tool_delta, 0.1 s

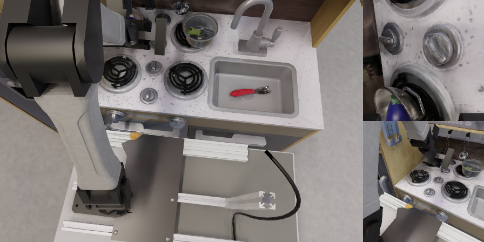R -174 588 506, 8 77 64, -9 64 -76, 26. Camera 703, 0 94 35, 100 0 0

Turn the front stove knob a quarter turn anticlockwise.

R501491489505500500504
